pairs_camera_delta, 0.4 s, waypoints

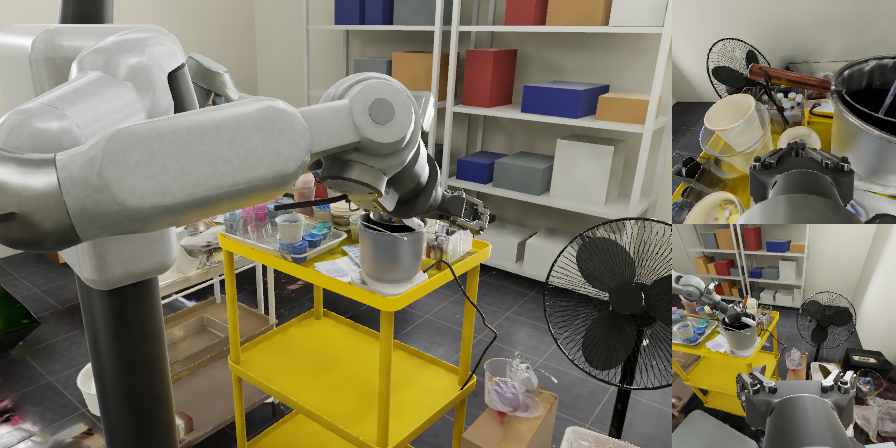R 147 5 755, 39 29 88, 89 13 -44, 89. L 178 50 1291, 70 71 -6, -49 41 -77, 2. Camera 536, 0 -94 -34

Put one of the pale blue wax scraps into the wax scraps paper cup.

L: position x=-10 y=-8 z=-1 rotation rx=+1.7 ry=+0.7 rz=+2.4 grip=+15
